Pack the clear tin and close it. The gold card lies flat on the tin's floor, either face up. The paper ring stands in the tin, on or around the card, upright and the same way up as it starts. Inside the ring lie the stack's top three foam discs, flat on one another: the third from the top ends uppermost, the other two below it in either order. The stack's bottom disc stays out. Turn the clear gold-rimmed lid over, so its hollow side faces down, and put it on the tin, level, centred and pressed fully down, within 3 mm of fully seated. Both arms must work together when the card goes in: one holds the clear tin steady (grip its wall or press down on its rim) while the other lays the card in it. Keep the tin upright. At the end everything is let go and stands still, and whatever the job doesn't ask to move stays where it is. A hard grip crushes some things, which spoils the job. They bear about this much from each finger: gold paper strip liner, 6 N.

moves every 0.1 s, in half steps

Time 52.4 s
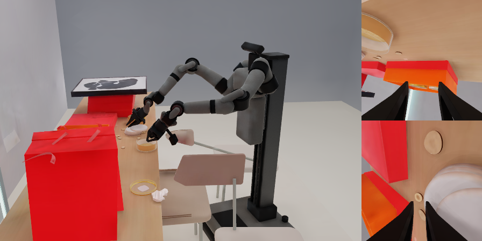C521 R419693743424565493565576506014e518608773 L460674647442574534466516407035e566619629

R506452494497500509500
R534466495497500514518
R556482498498500516518
R558492499498498512509
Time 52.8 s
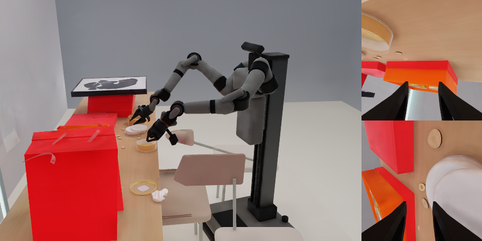C521 R428689743420559493559581506030e521602780 L460674647442574534466516407035e566619629

R557494501496500511500
R560488504497500516500
R554490508497502514500
R556496509498502512500
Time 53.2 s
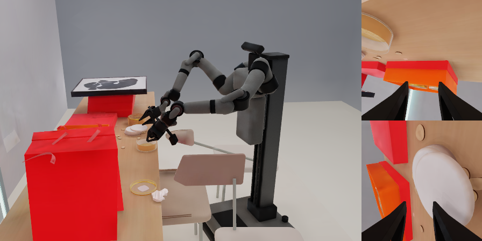C521 R441688743415552491552585505031e525600788 L460674647442574534466516407035e566619629

R557494507499500515500e518488527
R556494505498500512500e515488522
R531494502499502508500
R514504503498502512500
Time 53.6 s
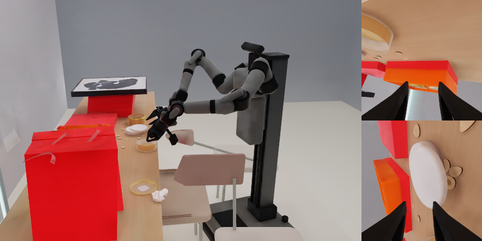C521 R449687744411545490544590504031e528599793 L460674647442574534466516407035e566619629

R511518504499502515500
R520530503499502510500
R521530501498500506500
R510510497498500506500e493502491
